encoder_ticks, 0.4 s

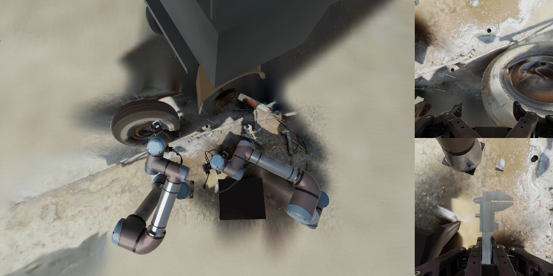R joints 156 -54 58 -93 -91 136, 184 244 216, 1 -3 -100, 94 35 0, 16. L joints 73 -127 113 -103 -81 -16, 370 545 416, 49 1 -87, -3 100 -1, 88. Camera 90 299 1480, 22 1 -97, 5 -100 0
3820,1430,2714,989,1015,3591,16,2877,599,3329,878,1124,1863,88

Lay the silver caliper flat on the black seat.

3818,1426,2671,1035,1015,3612,0,2877,599,3329,878,1124,1863,88
